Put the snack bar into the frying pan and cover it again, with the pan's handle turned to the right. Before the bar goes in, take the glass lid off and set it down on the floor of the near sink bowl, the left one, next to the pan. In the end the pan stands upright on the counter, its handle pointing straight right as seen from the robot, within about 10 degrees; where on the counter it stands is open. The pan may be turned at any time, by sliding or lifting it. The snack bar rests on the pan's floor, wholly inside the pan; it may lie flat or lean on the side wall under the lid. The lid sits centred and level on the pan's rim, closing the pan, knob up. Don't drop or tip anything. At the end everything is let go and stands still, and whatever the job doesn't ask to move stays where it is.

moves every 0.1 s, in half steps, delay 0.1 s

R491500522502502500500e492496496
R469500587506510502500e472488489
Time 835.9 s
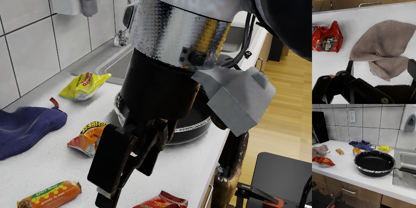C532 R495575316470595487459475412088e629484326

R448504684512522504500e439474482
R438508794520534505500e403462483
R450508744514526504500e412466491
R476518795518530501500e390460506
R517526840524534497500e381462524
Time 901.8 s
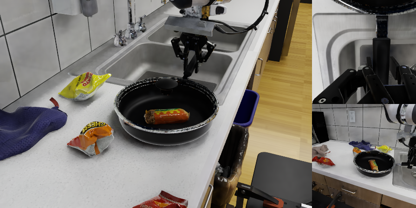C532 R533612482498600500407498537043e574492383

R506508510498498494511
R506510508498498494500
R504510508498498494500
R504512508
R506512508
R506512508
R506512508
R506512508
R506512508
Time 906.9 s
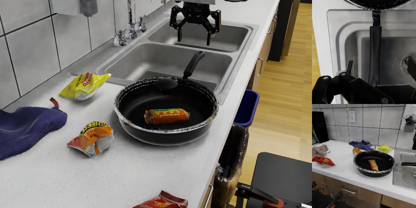C532 R534593483500600500407500536088e576488378

hold
hold
hold
hold
hold
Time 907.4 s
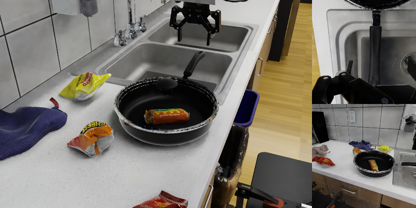C532 R533593483500600500407500536088e576488378

done
